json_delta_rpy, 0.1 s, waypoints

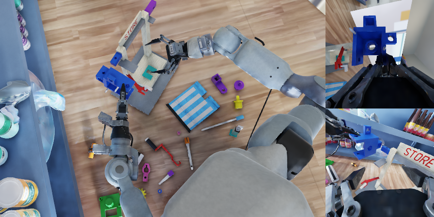R 501 -277 357, 62 71 -32, 78 -54 30, 101. L 477 -132 389, 69 -73 -1, -9 -10 99, 10. Camera 116 44 1433, 19 -20 -96, -72 -69 0

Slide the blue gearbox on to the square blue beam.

{"right": {"position": {"x": 0.8, "y": 0.5, "z": 0.6}, "rotation": {"roll": -0.1, "pitch": -0.3, "yaw": 0.2}}, "left": {"position": {"x": -0.2, "y": -8.5, "z": 8.0}, "rotation": {"roll": -3.5, "pitch": 2.4, "yaw": 0.4}, "grip": 0.00}}
